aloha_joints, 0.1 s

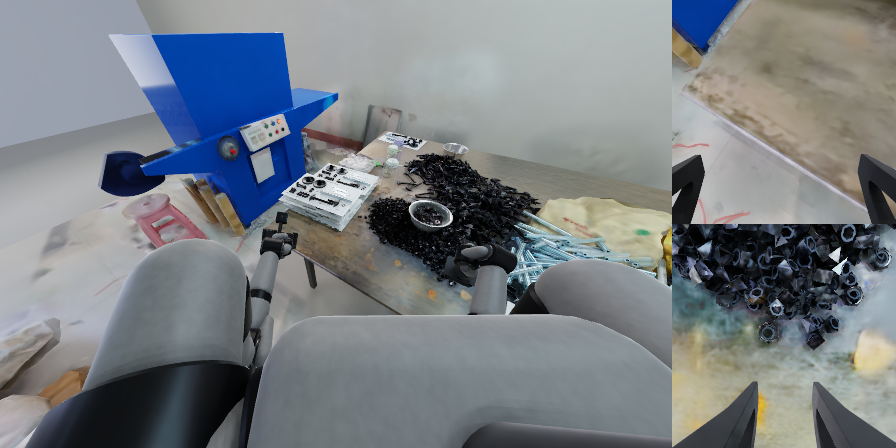R joints 19 2 29 -125 27 89 19, 391 -350 81, 27 -14 -95, -48 -88 -1, 31. L joints 5 15 1 -95 -1 38 0, 592 294 71, 75 15 -65, 0 -97 -22, 89. Torso joints 678. Base. Camera 65 60 693, 70 0 -72, -1 -100 0
[0.091, 0.257, 0.018, -1.662, -0.010, 0.658, -0.006, 0.99, 0.336, 0.041, 0.514, -2.185, 0.467, 1.554, 0.334, 0.34, 0.678, 0.000, 0.000, 0.000]

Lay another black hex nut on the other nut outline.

[0.091, 0.256, 0.018, -1.657, -0.011, 0.654, -0.006, 0.99, 0.316, 0.030, 0.482, -2.127, 0.441, 1.511, 0.334, 0.36, 0.678, 0.000, 0.000, 0.000]
